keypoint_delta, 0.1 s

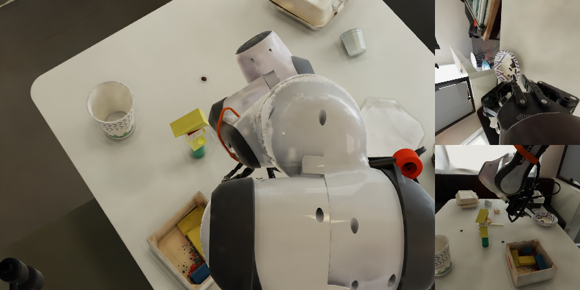R 235 1060 327, 52 67 -53, -47 74 48, 22. Camera 1125, 0 93 37, 100 0 0

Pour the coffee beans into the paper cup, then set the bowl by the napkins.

R514516488495507503499500499
